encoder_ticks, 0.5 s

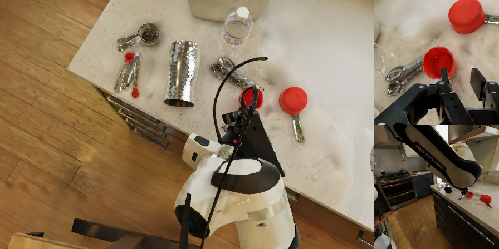R joints -73 15 41 -116 -150 186 -9, 577 -290 96, 70 -27 -66, -66 -60 -45, 29. Camera 384 -175 884, 19 4 -98, 23 -97 1
1216,2219,2512,726,342,4165,1951,29

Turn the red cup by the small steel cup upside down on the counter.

1613,2068,2158,610,377,4122,1703,30
